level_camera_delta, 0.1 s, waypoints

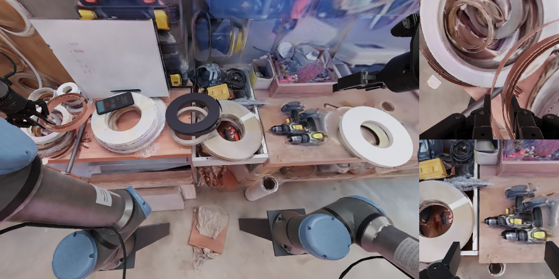R 395 342 321, -2 88 48, 100 -1 6, 88. L -633 591 335, 2 100 -3, 64 1 77, 21. Camera 808, 3 91 42, 100 -3 0

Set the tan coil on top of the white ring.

L387504484503500502479
